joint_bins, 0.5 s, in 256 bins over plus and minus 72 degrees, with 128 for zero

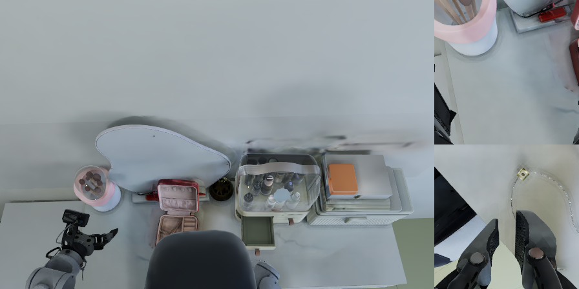R joints -107 -73 63 -134 -83 -21 87, 196 -87 51, 17 27 -95, 81 -58 -2, 15. L joints 109 -81 -123 -133 51 -30 -61, 353 347 202, 78 -21 -59, -25 -97 1, 121. Camera 76 -31 1299, 45 -1 -89, -3 -100 0

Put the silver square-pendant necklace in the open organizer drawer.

133 135 124 129 132 134 127 29 128 128 128 128 128 128 128 255
